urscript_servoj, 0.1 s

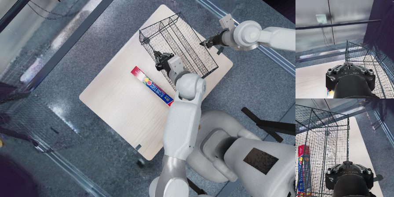R joints 23 24 -53 99 150 -38 61, 554 -307 187, 37 8 -93, -23 -96 -18, 6. L joints 132 77 -102 -82 -140 15 -52, 689 -84 307, 72 -19 -67, -25 -97 1, 4. Camera 547 120 1168, 3 -3 -100, -75 -66 0
servoj([0.4082, 0.4156, -0.9306, 1.7196, 2.6146, -0.6556, 1.0586]) # right
rq_move(240) # right
servoj([2.3002, 1.3453, -1.7823, -1.4391, -2.4447, 0.2557, -0.9125]) # left
rq_move(245) # left

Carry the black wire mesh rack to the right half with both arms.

servoj([0.3718, 0.3720, -0.9542, 1.6275, 2.5022, -0.7283, 0.9092]) # right
rq_move(255) # right
servoj([2.3765, 1.4718, -1.7972, -1.3156, -2.4137, 0.2357, -0.9235]) # left
rq_move(255) # left
